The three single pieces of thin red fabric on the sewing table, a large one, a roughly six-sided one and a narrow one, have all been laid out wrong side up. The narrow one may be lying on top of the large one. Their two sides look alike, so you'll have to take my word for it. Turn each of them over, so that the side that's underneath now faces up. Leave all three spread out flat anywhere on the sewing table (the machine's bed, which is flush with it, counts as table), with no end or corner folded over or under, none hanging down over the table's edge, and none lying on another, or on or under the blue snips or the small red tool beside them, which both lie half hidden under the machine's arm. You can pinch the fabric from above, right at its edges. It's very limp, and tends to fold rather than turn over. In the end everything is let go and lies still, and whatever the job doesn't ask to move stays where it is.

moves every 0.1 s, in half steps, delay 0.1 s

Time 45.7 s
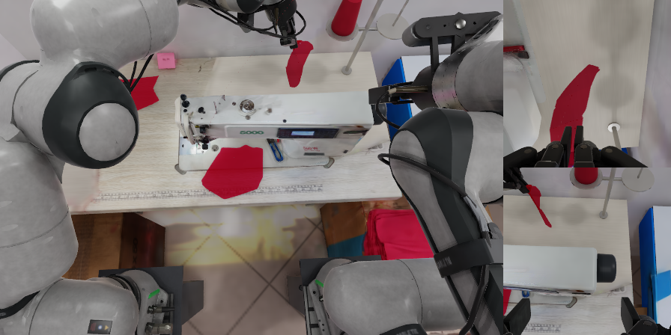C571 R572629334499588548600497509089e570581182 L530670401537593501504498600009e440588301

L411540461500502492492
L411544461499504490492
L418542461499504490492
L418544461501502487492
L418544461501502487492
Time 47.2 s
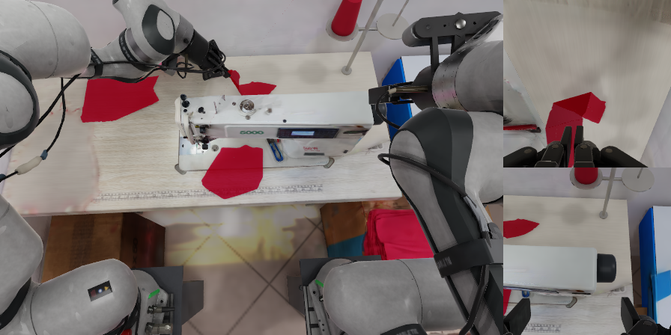C571 R572629334499588548600497509089e570581182 L482699396559581501502497600009e408586299

L444538483501504481492
L444538483503504481492
L448536482503504481492
L446534483502504477492
L446532483502504475492
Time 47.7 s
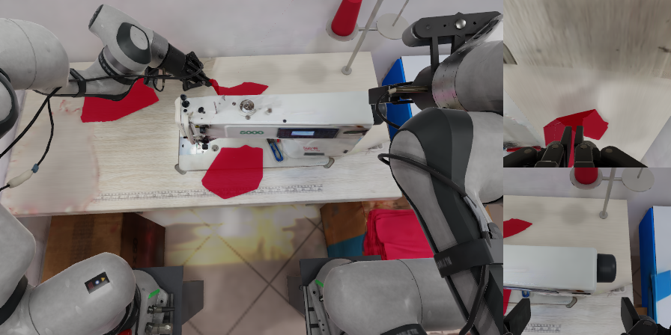C571 R572629334499588548600497509089e570581182 L468709396565576502502495600009e398592300

L457522484500504475492
L464512489500506469492
L474502494501506465492
L481496499503506462492
L490490502502504468492
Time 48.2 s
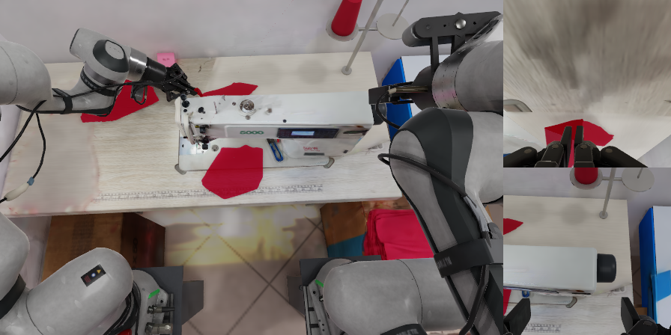C571 R572629334499588548600497509089e570581182 L455718393575566502501495600009e386601299

L495486503503504472492
L501480504503504479492
L502476501503506481492
L502474501504506483492
L500476500502504483492
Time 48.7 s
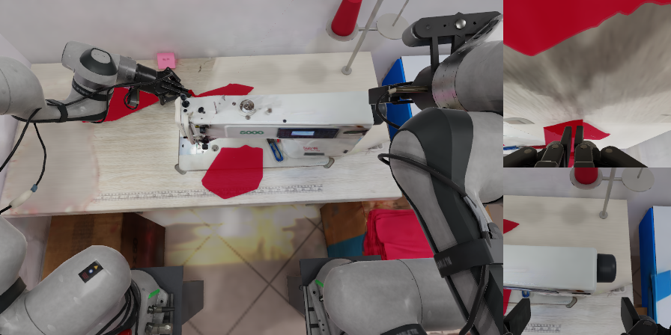C571 R572629334499588548600497509089e570581182 L450721393582557503500495600009e380609299

L498476499502504483492
L497478497502504485492
L501476498503504487492
L506474499501504489492
L512472497502506491492
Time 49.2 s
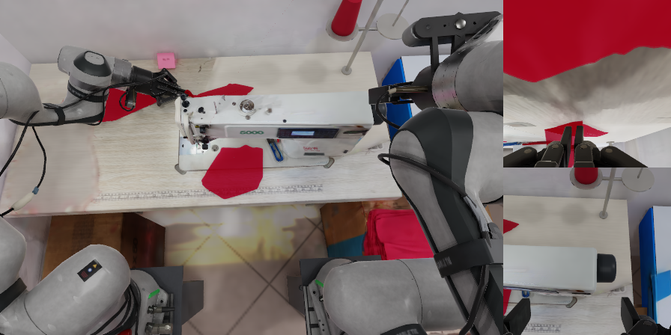C571 R572629334499588548600497509089e570581182 L448721394585553503500494600009e378612299

L514472497502506491492
L514472497502506493492
L514474497502506493492
L512478497502504493492
L505484497
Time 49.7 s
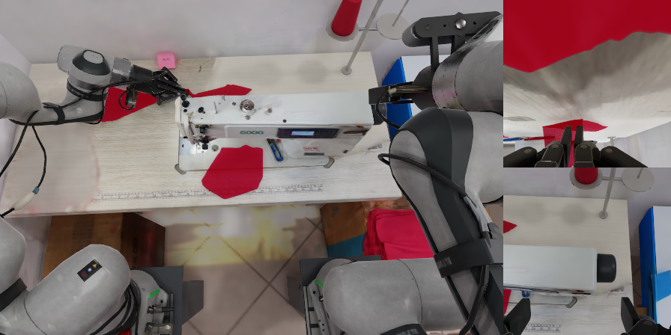C571 R572629334499588548600497509089e570581182 L449719394586551502501494600009e377612298

L501492498
hold
hold
hold
hold
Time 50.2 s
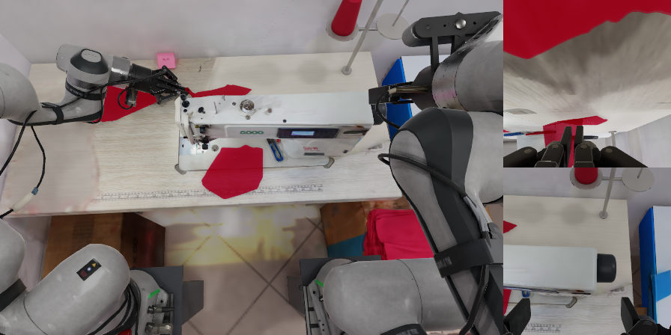C571 R572629334499588548600497509089e570581182 L449718393587549502502493600009e376612298

hold
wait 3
L498502500499500502522
L498502500499500502522
L498502500499500502520
L498502500499500502511
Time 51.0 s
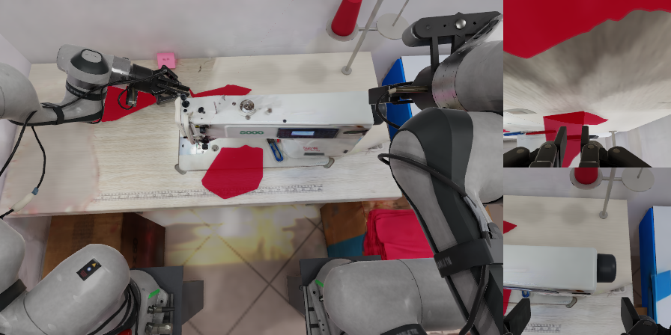C571 R572629334499588548600497509089e570581182 L449718393587549502502493600024e376612298

hold
hold
hold
hold
hold
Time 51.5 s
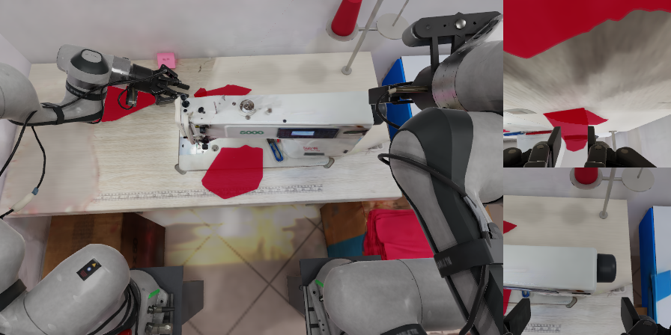C571 R572629334499588548600497509089e570581182 L449718393587549502502493600031e376612298

hold
hold
hold
hold
L497502497
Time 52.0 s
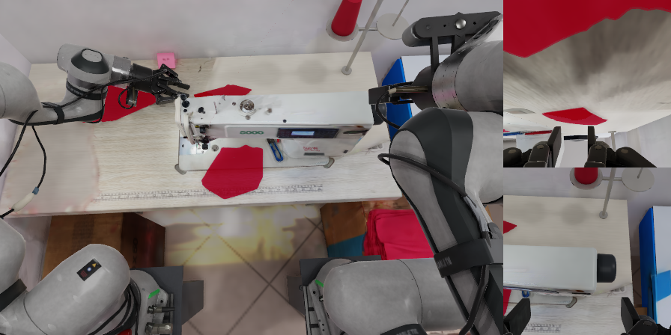C571 R572629334499588548600497509089e570581182 L449718394587549502502494600031e377612298

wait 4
L501500496
L501500496
L501500496
L501500496
L501500496
hold
hold
L472488497501500506500
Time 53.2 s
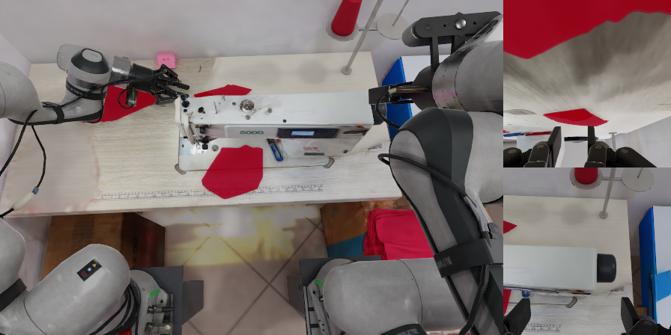C571 R572629334499588548600497509089e570581182 L449718393587550502502494600031e377611298

L443476496501498510500
L414462493501498520500
L396450488501498527500
L378434474498500550500
L366422462497502569500
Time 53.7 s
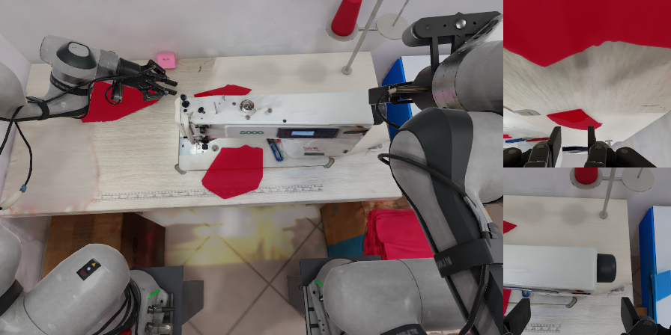C571 R572629334499588548600497509089e570581182 L437714394581558504500493600031e378604295

L357428448488500584500
L350436439484498591500
L346462430476492593500
L345484426472488590500
L344502422468484585500
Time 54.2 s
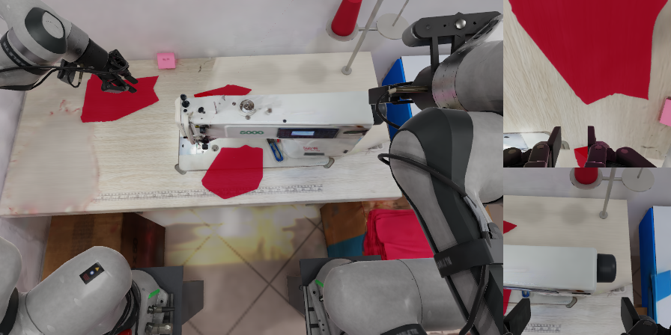C571 R572629334499588548600497509089e570581182 L408702386542591497500503600031e392580287

L346514422465484581500
L397520444475488554500
L450520467485494531500
L490520484493498512500
L505520488495502503500
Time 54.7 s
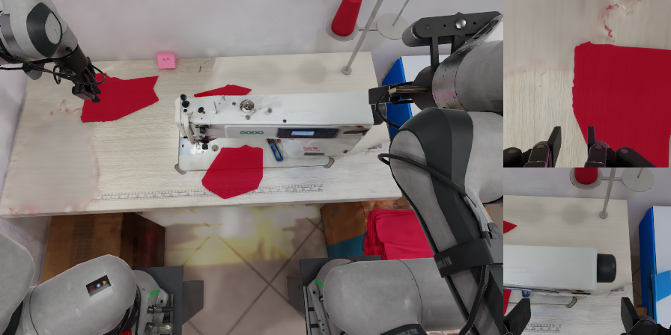C571 R572629334499588548600497509089e570581182 L385701377504599485487515598031e402574285

L508520492
L509518494
L509516496
L508512500
L507510502
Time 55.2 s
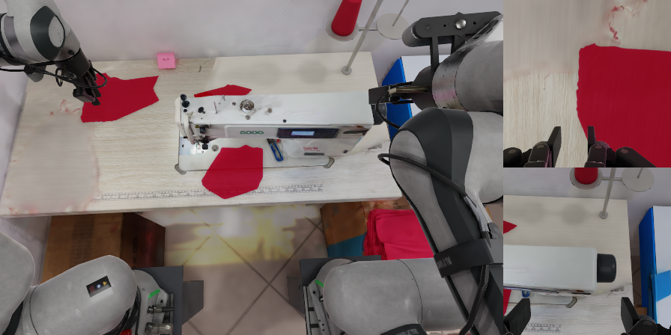C571 R572629334499588548600497509089e570581182 L385703375502599483488517598031e402574285

L503508505
L501506506
L500502506
L500500508
L498498509
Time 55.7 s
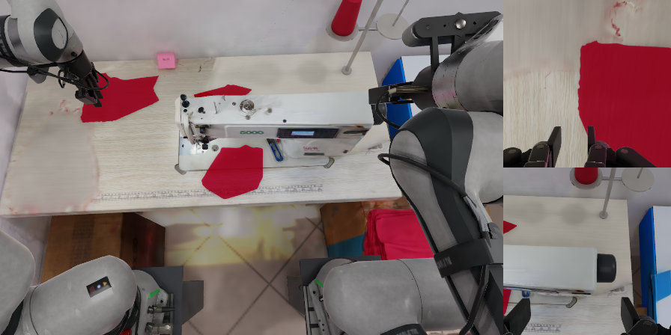C571 R572629334499588548600497509089e570581182 L386704374502598482489518598031e402574286

L498498509
L499500504
hold
hold
hold
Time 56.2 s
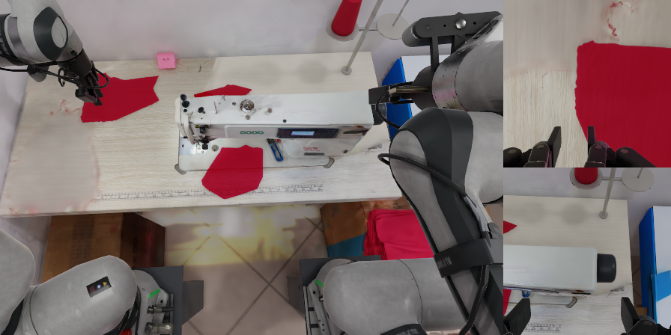C571 R572629334499588548600497509089e570581182 L385704376502599483489517598030e402575286

hold
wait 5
L500528494
L500558485
L502570483
L500580484
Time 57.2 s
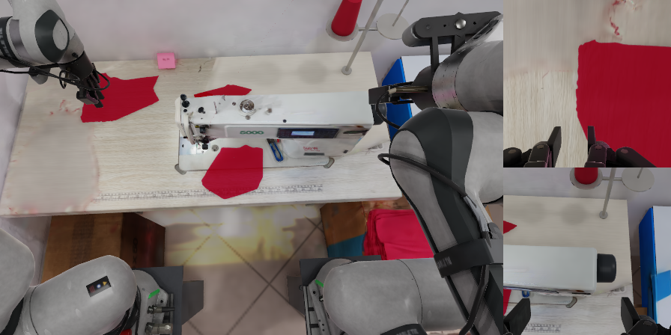C571 R572629334499588548600497509089e570581182 L386707374503598482489518598030e401576287

L498574486
L495564489503500503500
L496552491
L496536493
L497530497
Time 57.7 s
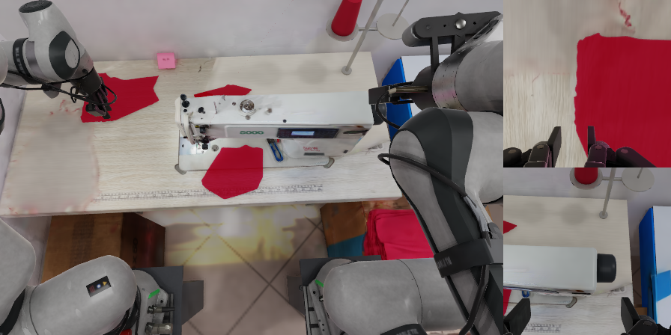C571 R572629334499588548600497509089e570581182 L386719372504598481489519597030e399580291

L497524497
L496524499
L496524499
L496524499
L496526499
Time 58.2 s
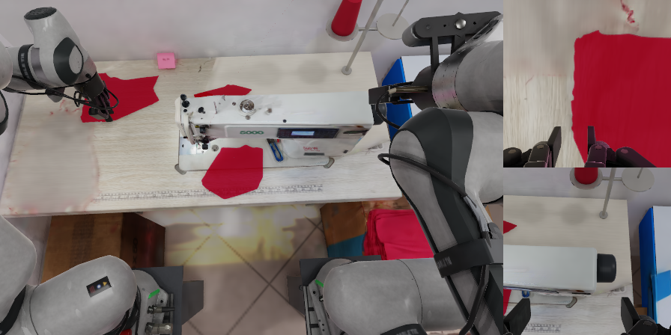C571 R572629334499588548600497509089e570581182 L386723372504598481489519597030e398582292

L496520499
L496514499
L496510501
L496508501
L498508499
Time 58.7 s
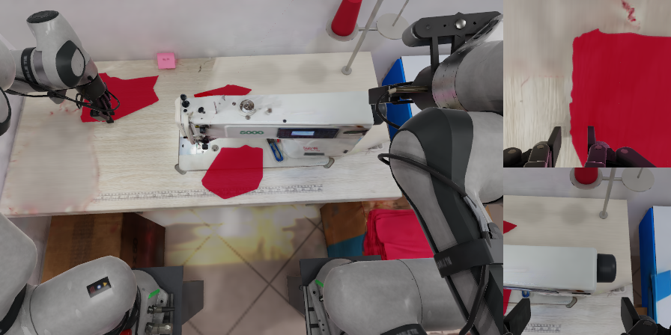C571 R572629334499588548600497509089e570581182 L386725372503598481489519598030e398583293

L499508496
L499508494
L499508494
L499508494
L499508494
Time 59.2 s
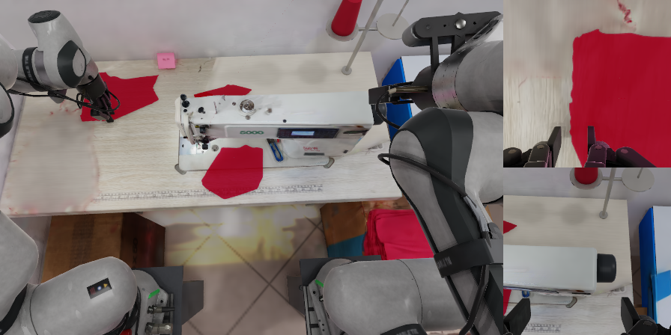C571 R572629334499588548600497509089e570581182 L386725372502598482489518598030e399583293

L500508492
L500508492
L500508492
L500508492
L500508492
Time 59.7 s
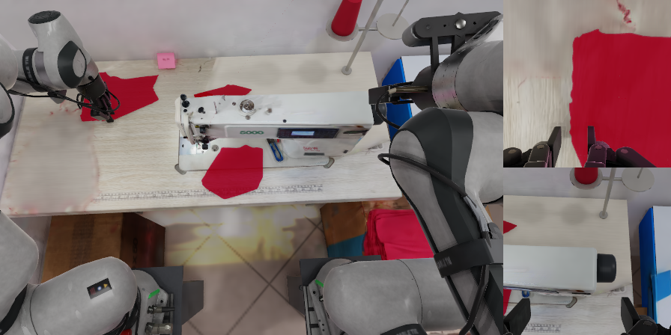C571 R572629334499588548600497509089e570581182 L386725372502598482489518598030e399583293

L500508492500500500470
L500508492500500500470
L499508490498500500474
L501506489498500500483
L502506493498500500492
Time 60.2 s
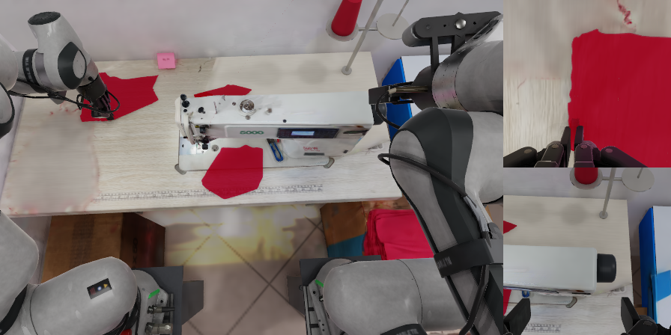C571 R572629334499588548600497509089e570581182 L386725372502599483489517598009e399583293

L502504493498500500492
L500504494498500500492
L500504494
L500504494
L500504494
L500504494
L500504494
L500504494
L500504494
L500504494
L500504494
L500504494
L500504494
L500504494
L500504494
L500504494
L500504494
L500504494
L500504494
L486492495493510498492
L472480495489520497492
L450478496485538500492
L431478503484550500492
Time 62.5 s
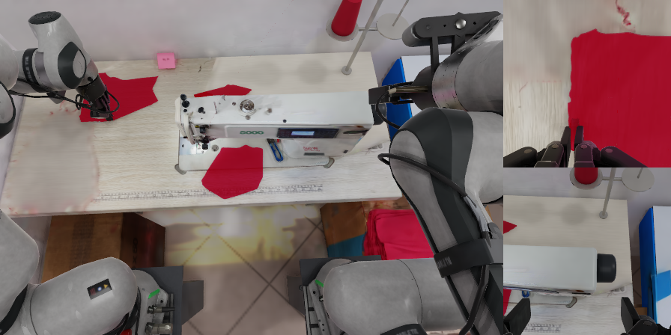C571 R572629334499588548600497509089e570581182 L385725372501598482491518598009e399583293

L423480514484558502492
L420482518484560502492
L420484518484560502492
L420486518484560500492
L420486518484560500492
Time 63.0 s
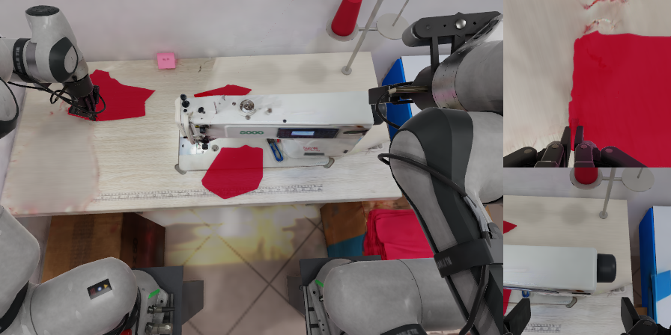C571 R572629334499588548600497509089e570581182 L371724371489596475526528593009e398586295

L418484517484560500492
L418484519484560500492
L416484519484560502492
L414484520484562502492
L413484522486562503492
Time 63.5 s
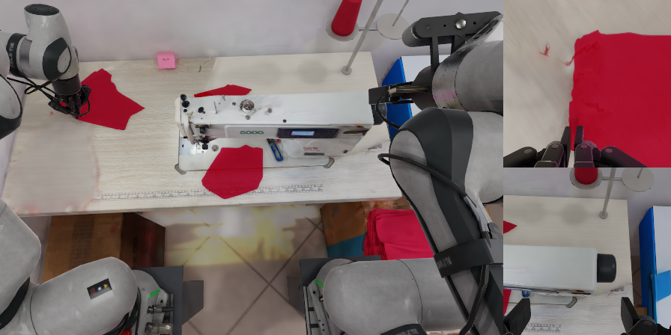C571 R572629334499588548600497509089e570581182 L356724373476593474557536574009e396589297

L412484527490560502492
L409486532494560501492
L408488534496562501492
L406488535496562501492
L406490535496562501492
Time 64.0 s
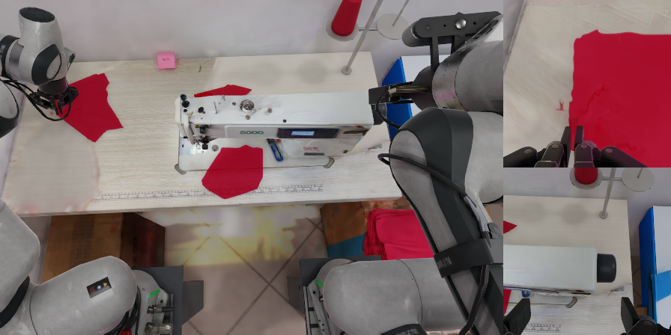C571 R572629334499588548600497509089e570581182 L341723376463591481579541546009e393591297

L406490535495560503492
L406488537495560503492
L404488537495560503492
L429488531497544503492
L452490523498526500492
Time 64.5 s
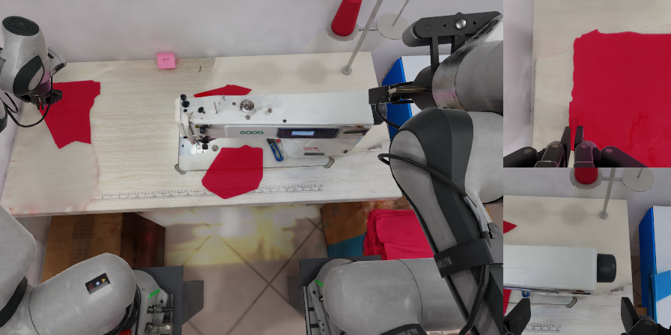C571 R572629334499588548600497509089e570581182 L327723380457590493589544515009e388592296

L473488517498512500492
L484488517500506500492
L487486516
L487486514
L488488511
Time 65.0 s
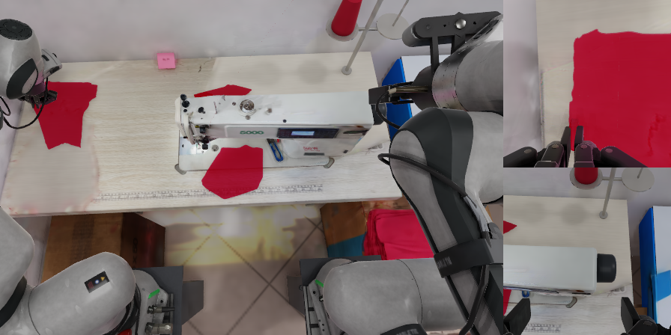C571 R572629334499588548600497509089e570581182 L323723381456590497590544506009e386593295

L491492506
L496498499
L499502494
L500502494
L500502494
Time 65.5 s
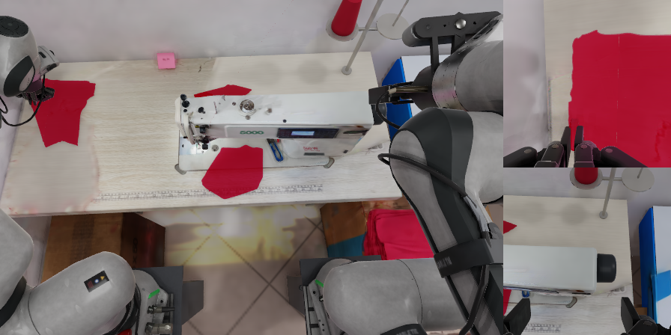C571 R572629334499588548600497509089e570581182 L321721383456590498590544505009e386594295

L501500498
L501498498
hold
hold
hold
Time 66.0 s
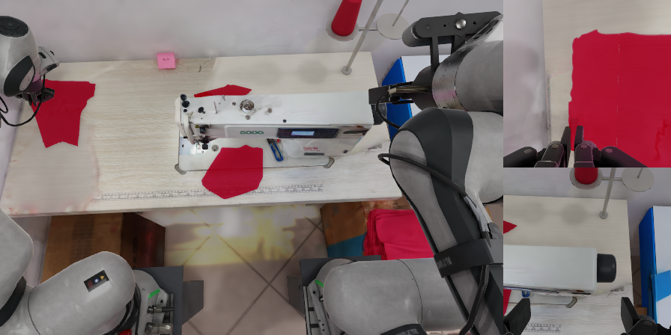C571 R572629334499588548600497509089e570581182 L321722383456590497590544505009e385594295

L537466501500500485492
L573434504500500469492
L604402504503500454492
L615378499504502450492
L617368490504502450492
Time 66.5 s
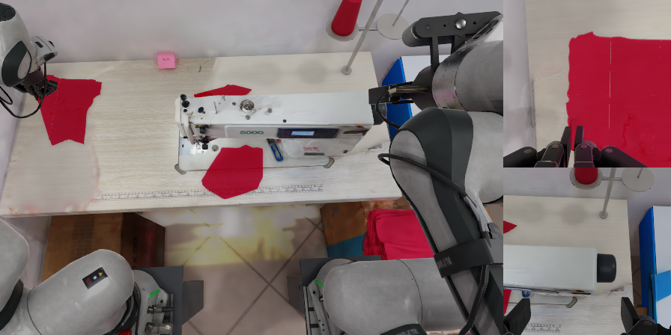C571 R572629334499588548600497509089e570581182 L329717385467594497594534505009e385591293

L619370482502502450492
L612366477500502467492
L604362477500500484492
L596356479499500496492
L595350478499500502492
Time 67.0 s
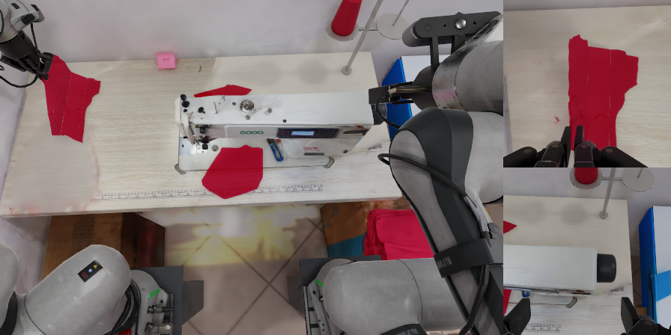C571 R572629334499588548600497509089e570581182 L348693388492600499600508505009e387579283

L612402479500498506492
L631458481500496508492
L648522481499494513492
L655562483500492515492
L642582488502494522492
